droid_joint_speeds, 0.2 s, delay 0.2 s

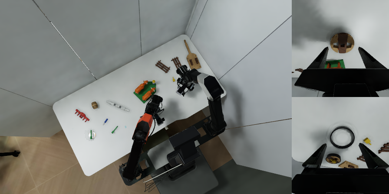R joints 7 122 -74 36 -1 -111, 346 -287 47, 0 0 -100, 89 46 0, 94. L joints -48 137 -99 49 4 125, 282 16 38, 1 0 -100, -11 99 0, 87. Camera 119 148 1462, 20 -10 -98, -46 -89 0

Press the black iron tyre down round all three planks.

[0.00, 0.00, 0.00, 0.00, 0.00, 0.00, 0.00, 0.02, 0.03, 0.08, -0.13, 0.00, 0.02, 0.05]
